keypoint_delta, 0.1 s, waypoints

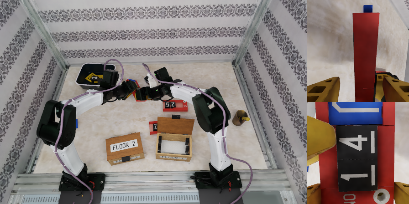R -85 796 567, -78 61 13, 59 67 45, 70. L -132 775 600, 55 64 53, 67 -72 18, 44. Camera 893, -2 83 56, 100 3 0

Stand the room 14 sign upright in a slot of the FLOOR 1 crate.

R501500501507512511498496499 L499497499501495502495502501
